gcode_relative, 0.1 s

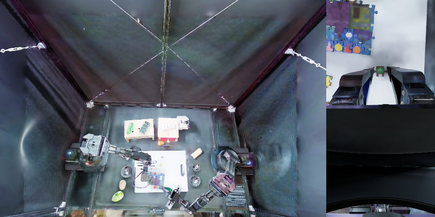R -189 -23 20, 53 78 -34, -83 56 -1, 0. L -60 90 20, -15 1 -99, 0 100 1, 21. Camera -205 19 1252, 44 -2 -90, 2 -100 4

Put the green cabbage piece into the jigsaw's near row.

T2 G91 G1 X0.1 Y-0.3 Z0.1 A0.0 B0.0 C0.0 S6.1
